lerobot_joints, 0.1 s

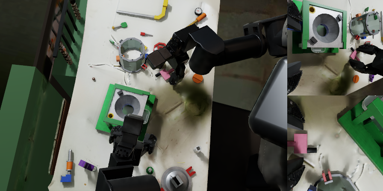R joints 2 -28 23 -123 58 75 85, 332 -233 9, 17 20 -97, 75 -66 -1, 59. L joints -63 51 -73 -123 39 53 -38, 372 34 142, 0 -57 -82, -100 0 0, 65. Camera 304 198 1105, 8 -29 -96, -97 -26 0
{"right_j1.pos": 1.5, "right_j2.pos": -27.5, "right_j3.pos": 22.7, "right_j4.pos": -122.6, "right_j5.pos": 57.7, "right_j6.pos": 75.4, "right_j7.pos": 84.8, "right_grip.pos": 72, "left_j1.pos": -62.9, "left_j2.pos": 51.1, "left_j3.pos": -73.2, "left_j4.pos": -123.0, "left_j5.pos": 39.2, "left_j6.pos": 52.9, "left_j7.pos": -37.6, "left_grip.pos": 79}

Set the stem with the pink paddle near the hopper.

{"right_j1.pos": 1.7, "right_j2.pos": -27.5, "right_j3.pos": 22.6, "right_j4.pos": -122.6, "right_j5.pos": 57.6, "right_j6.pos": 75.4, "right_j7.pos": 84.7, "right_grip.pos": 68, "left_j1.pos": -62.9, "left_j2.pos": 51.1, "left_j3.pos": -73.2, "left_j4.pos": -123.0, "left_j5.pos": 39.2, "left_j6.pos": 52.9, "left_j7.pos": -37.6, "left_grip.pos": 79}
